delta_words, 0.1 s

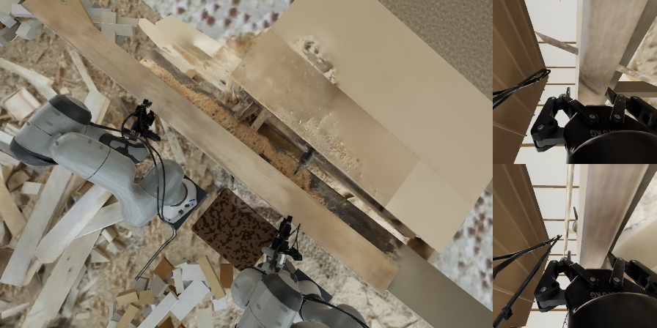R 201 1063 -100, 32 0 95, 0 100 0, 82. L -502 1067 470, 32 1 95, 0 100 -1, 82. Camera 1094, 0 99 14, 100 0 0

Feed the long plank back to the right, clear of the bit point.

R left 18 up 1 near 25 tipaway 0 open 6 L left 21 up 2 near 26 tipaway 1 open 6
